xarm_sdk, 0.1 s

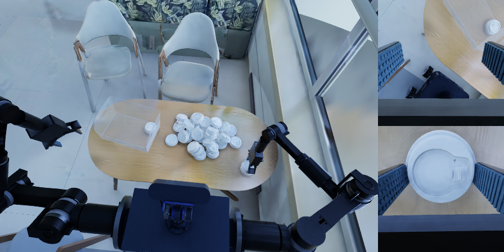R 429 -349 50, -1 1 -100, -100 5 1, 73. L 308 497 426, 31 -1 -95, 61 -76 21, 84. Camera -133 -24 1296, 54 3 -84, 9 -100 3
right.set_servo_cartesian([428.8, -348.6, 50.4, 179.5, 0.3, -92.7])
right.set_gripper_position(731)
left.set_servo_cartesian([307.7, 496.5, 426.4, 167.6, -13.5, 41.9])
left.set_gripper_position(850)

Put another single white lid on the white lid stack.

right.set_servo_cartesian([429.2, -348.6, 51.7, 179.6, 0.3, -92.2])
right.set_gripper_position(850)
